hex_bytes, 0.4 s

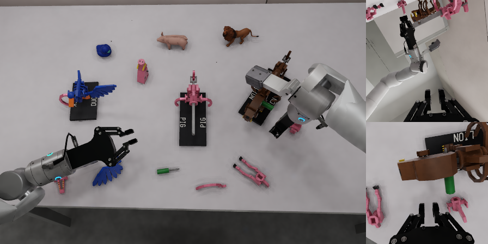R 232 776 329, -7 99 13, 67 -5 74, 15. L -118 663 262, 93 -11 35, -36 -29 88, 15. Camera 848, -1 91 41, 100 1 0

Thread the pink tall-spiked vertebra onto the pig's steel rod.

7599AE89D8CB550620CD1800800800800800800CD0
